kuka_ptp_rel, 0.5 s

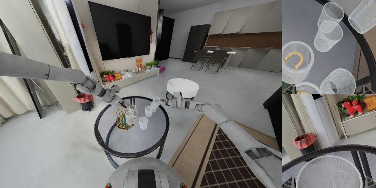R joints -35 -40 -9 -90 46 -35 38, 657 -138 226, 61 73 -31, 65 -68 -33, 84. L joints -81 57 152 -107 -120 27 -11, 541 125 249, 30 -57 -77, -51 -78 37, 80. Base. Camera 44 25 696, 84 0 -54, 0 -100 -1

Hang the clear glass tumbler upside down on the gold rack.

R: PTP_REL {A1 -12.32, A2 12.85, A3 10.41, A4 -5.12, A5 17.64, A6 -0.65, A7 -3.76}
R: GRIP(69.9)
L: PTP_REL {A1 9.78, A2 8.16, A3 -1.69, A4 9.43, A5 -7.96, A6 -3.01, A7 -23.60}
L: GRIP(98.2)
